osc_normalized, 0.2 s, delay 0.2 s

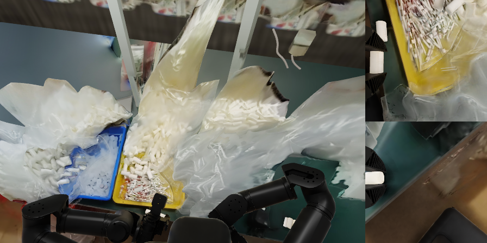R 214 -148 17, 16 -20 -97, -60 75 -26, 18. L 223 127 68, 39 -14 -91, -34 -94 0, 32. Camera 22 35 1252, 49 1 -87, 2 -100 0

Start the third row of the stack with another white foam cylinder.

[-0.006, 0.006, 0.037, -0.011, 0.003, -0.003, 0.74, 0.000, 0.000, 0.000, 0.000, 0.000, 0.000, 0.33]
